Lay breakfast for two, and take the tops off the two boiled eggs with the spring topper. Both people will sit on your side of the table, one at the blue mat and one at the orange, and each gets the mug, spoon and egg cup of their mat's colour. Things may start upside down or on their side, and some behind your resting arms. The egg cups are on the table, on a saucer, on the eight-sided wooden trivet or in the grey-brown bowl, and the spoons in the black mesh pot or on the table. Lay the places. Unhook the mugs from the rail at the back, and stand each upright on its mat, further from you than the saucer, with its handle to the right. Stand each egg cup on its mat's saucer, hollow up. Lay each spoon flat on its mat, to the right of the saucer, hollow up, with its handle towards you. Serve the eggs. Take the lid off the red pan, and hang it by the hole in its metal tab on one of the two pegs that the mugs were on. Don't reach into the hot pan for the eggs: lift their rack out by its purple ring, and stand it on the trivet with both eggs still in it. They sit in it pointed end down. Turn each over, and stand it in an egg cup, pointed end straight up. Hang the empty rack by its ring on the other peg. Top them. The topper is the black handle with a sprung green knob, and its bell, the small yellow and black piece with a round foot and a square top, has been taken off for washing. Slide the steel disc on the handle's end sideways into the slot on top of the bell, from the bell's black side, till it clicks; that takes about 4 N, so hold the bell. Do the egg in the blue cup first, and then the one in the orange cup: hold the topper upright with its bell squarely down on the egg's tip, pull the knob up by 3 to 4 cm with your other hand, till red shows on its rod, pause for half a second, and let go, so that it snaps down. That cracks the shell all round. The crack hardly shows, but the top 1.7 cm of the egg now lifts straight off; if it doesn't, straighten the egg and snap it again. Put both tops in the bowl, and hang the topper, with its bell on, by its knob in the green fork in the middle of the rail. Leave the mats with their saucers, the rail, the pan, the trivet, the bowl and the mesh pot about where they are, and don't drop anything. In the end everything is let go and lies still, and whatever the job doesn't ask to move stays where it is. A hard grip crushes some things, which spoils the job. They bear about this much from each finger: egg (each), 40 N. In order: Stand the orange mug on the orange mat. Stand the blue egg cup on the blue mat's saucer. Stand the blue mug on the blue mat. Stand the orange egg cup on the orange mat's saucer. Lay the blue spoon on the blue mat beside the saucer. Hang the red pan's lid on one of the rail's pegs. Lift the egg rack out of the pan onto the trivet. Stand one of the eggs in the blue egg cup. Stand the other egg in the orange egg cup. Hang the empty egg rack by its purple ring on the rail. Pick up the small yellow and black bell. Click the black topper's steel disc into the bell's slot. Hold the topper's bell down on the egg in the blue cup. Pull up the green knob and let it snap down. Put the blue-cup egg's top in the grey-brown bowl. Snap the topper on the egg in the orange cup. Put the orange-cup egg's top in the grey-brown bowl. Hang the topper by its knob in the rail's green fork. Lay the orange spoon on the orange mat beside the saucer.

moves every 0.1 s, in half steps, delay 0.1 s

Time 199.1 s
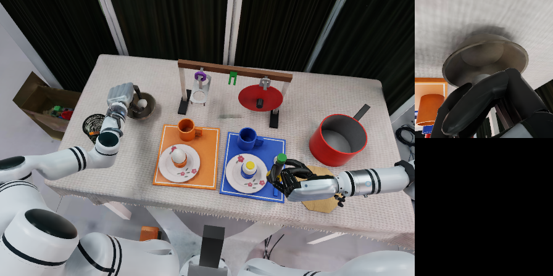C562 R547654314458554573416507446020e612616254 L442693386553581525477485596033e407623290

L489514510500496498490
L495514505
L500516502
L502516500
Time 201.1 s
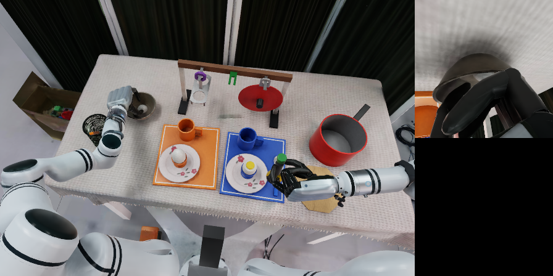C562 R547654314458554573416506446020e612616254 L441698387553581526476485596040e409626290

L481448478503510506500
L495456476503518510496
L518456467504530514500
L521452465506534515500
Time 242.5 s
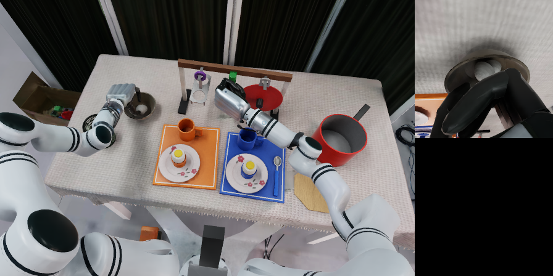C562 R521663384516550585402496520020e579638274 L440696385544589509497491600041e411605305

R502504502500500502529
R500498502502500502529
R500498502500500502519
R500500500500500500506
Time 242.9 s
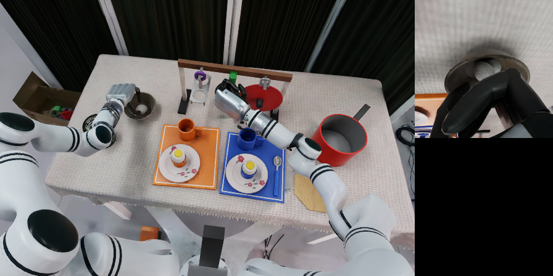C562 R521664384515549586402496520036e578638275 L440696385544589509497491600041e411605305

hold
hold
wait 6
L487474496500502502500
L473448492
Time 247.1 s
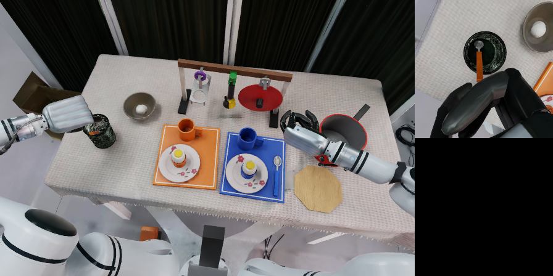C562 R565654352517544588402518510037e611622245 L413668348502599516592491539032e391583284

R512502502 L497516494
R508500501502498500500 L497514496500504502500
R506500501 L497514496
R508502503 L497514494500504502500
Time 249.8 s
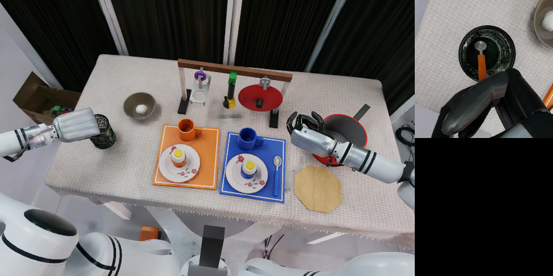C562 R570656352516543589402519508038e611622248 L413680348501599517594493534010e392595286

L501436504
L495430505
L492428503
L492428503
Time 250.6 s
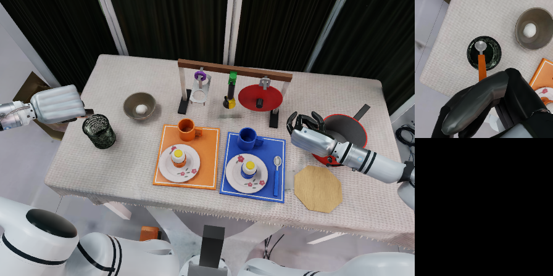C562 R570656352516543589402519508038e611622247 L412656348501598517594493534010e392573283

hold
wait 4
L527504490508502501494
L556506482517506504494
L562506477516506502494
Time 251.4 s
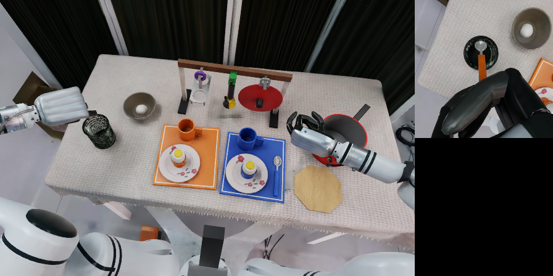C562 R570656352516543589402519508038e611622247 L416657347499598522595493532010e392572282

L558510482516504502494
L562518481518504502494
L564520479516506502494
L564522479516506502494
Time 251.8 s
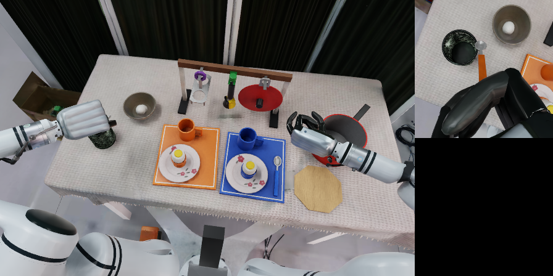C562 R570656352516543589402519508038e611622247 L429659343498593536596492526010e391572280

L566524481518506502494
L566524479516506502494
L566524479516506502494
L566524479518506502494
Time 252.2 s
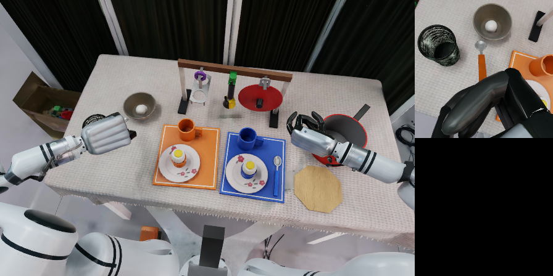C562 R570656352516543589402519508038e611622247 L442664339497587549598492519010e389579278

L566526479516506500494
L566526479516506500494
L568524479518506502494
L568524479516506502494
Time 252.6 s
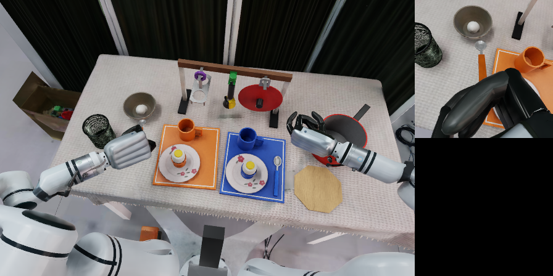C562 R570656352516543589402519508038e611622247 L455669335498579561599493513010e388590276

L568524479516506500494
L568524479516506500494
L568524479516506502494
L566524481518506502494
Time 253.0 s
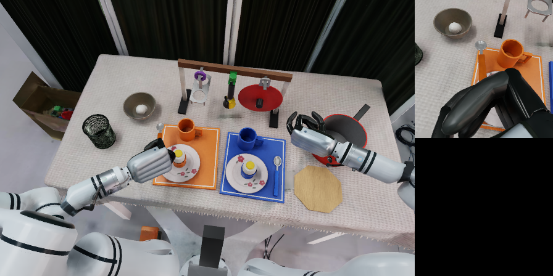C562 R570656352516543589402519508038e611622247 L468673331500571571600494507010e389604274

L568526481518506502494
L566524481518506502494
L566524479518508502494
L566526479519508504494
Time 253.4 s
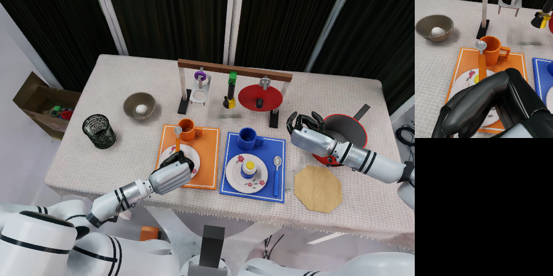C562 R570656352516543589402519508038e611622247 L482678327502560580600496501010e394619271

L566526479517506504494
L562532481514506502494
L552538483514506500494
L545532486512504500494
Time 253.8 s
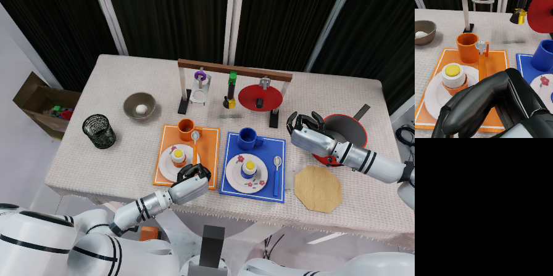C562 R570656352516543589402519508038e611622247 L494685323504550587600499496010e402630269

L533520489510502501494
L521518493506502499494
L514524496
L512522498502502500494
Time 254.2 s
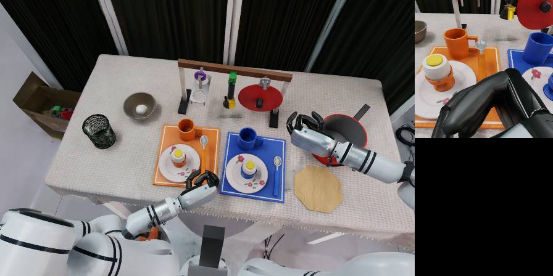C562 R570656352516543589402519508038e611622247 L499690322505545589600500494010e409637269

L510516499
L508512497502500500494
L508512497
L508512497502500500494
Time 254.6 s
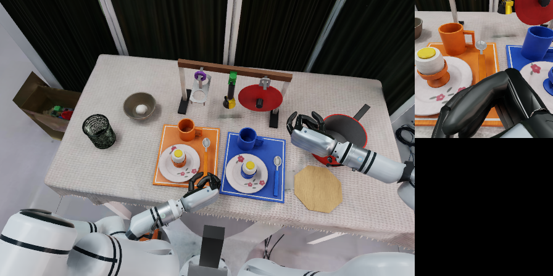C562 R570656352516543589402519508038e611622247 L501694321506544590600500493010e412639269

L506512499
L506510499502502500494
L504504499
hold
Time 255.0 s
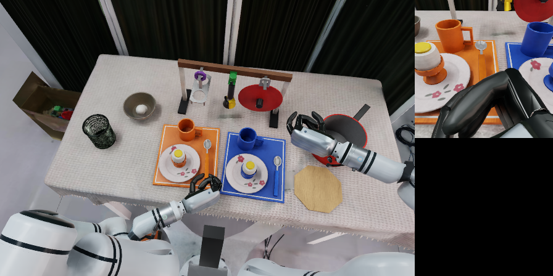C562 R570656352516543589402519508038e611622247 L501696321506543590600501493010e414641269

hold
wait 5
L502512500
L502520500500504500494
L504520497
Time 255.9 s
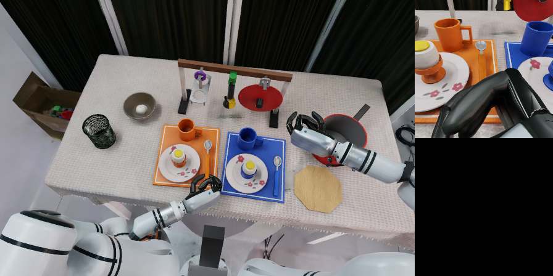C562 R570656352516543589402519508038e611622247 L502697321507543590600500492010e416642269

L502516500502504500494
L502510500
L500508500
L502510500
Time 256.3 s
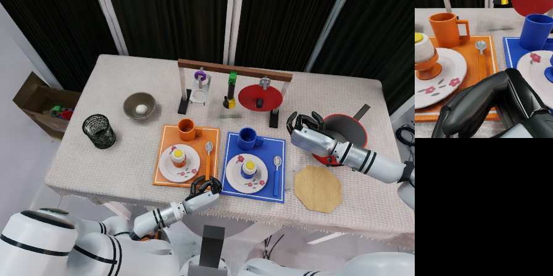C562 R570656352516543589402519508038e611622247 L502700321509542590599500490010e419643271

L502514500500502500494
L502514500
L500508500500502500515
L500502500500500500515
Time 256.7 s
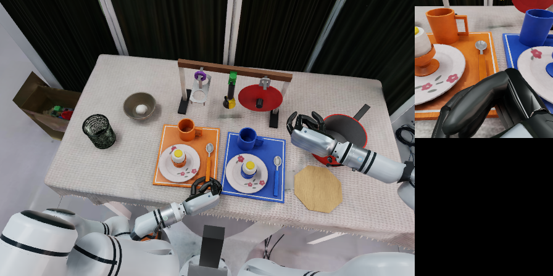C562 R570656352516543589402519508038e611622247 L502703321510542590599500489010e421644271

L500500500500500500511
hold
hold
hold
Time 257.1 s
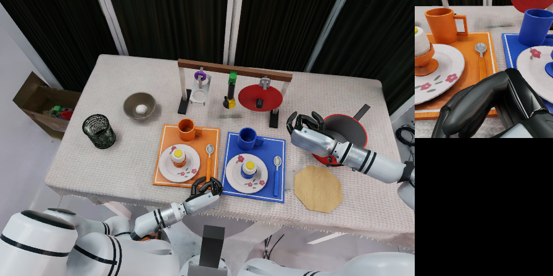C562 R570656352516543589402519508038e611622247 L502703321510542590599500489015e420644271

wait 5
L491468481
L483438462
L452428470498500498540
L428434488498500500540
L422450507500498502534
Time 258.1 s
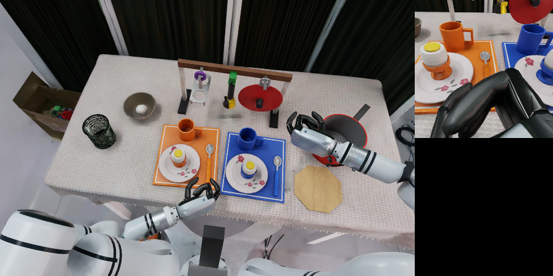C562 R570656352516543589402519508038e611622247 L497691315511542590599499488042e409637269

L429466514500500502518
L432472517502500502510
L457480512
L457482512
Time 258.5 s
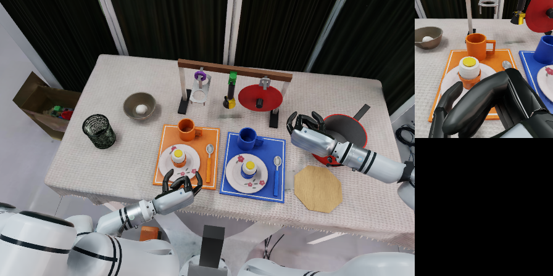C562 R570656352516543589402519508038e611622247 L483684318510542590599500489064e399627270

L446476517
L433472523
L455482514
L457484514
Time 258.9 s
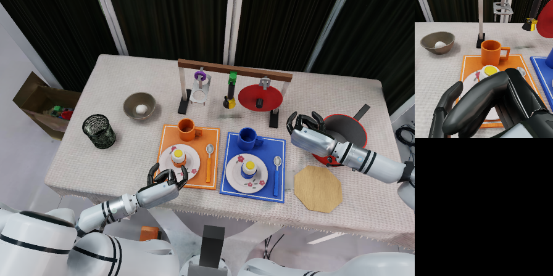C562 R570656352516543589402519508038e611622247 L473680321510542590599500489064e395620272

L446478517
L436474523
L455482514
L465486511
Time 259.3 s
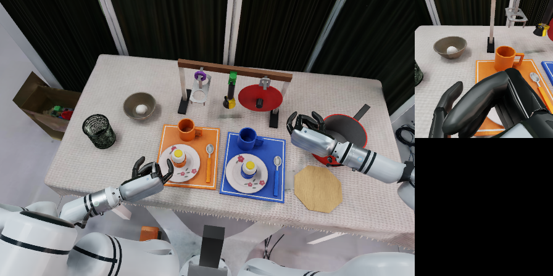C562 R570656352516543589402519508038e611622247 L463676324510542590599500489064e392615273

L467486511
L467486511
L475488507
L481490507
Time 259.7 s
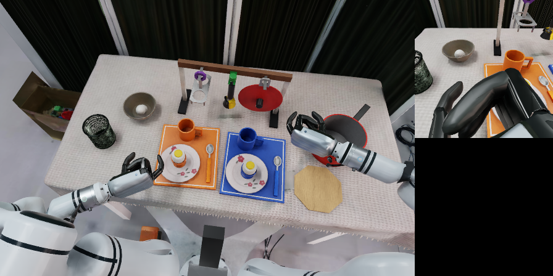C562 R570656352516543589402519508038e611622247 L456674326510542590599500489064e391612273

L483492506
L485494506
L486494504
L486492504
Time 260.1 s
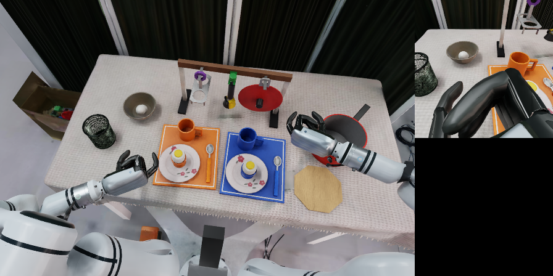C562 R570656352516543589402519508038e611622247 L453673327510542590599500489065e391610273

L486492504
L492496503
L496498503
hold
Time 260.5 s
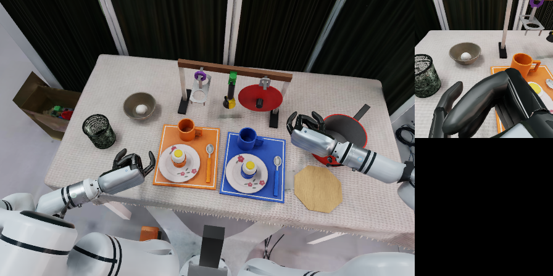C562 R570656352516543589402519508038e611622247 L451672328510542590599500489065e390610274

hold
hold
hold
hold
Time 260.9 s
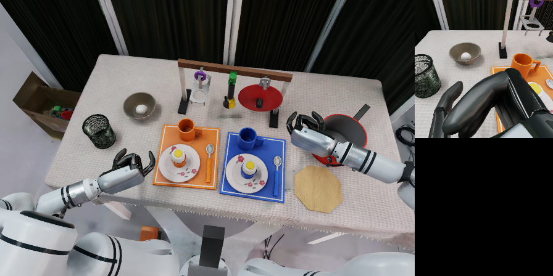C562 R570656352516543589402519508038e611622247 L451672328510542590599500489065e390610274

hold
hold
hold
hold
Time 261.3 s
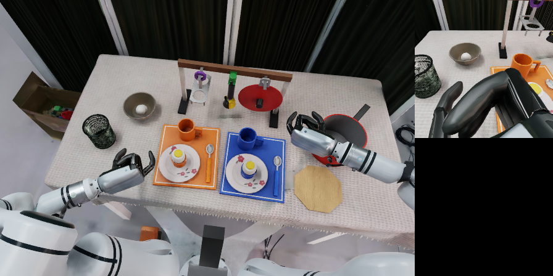C562 R570656352516543589402519508038e611622247 L451672328510542590599500489065e390610274

hold
hold
hold
hold
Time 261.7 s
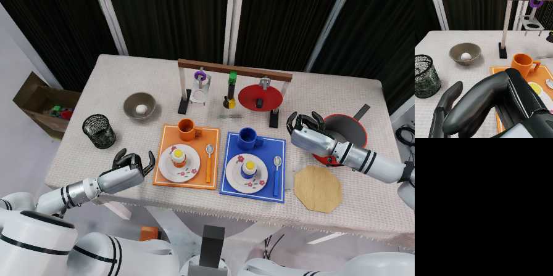C562 R570656352516543589402519508039e611622247 L451672328510542590599500489065e390609274

done
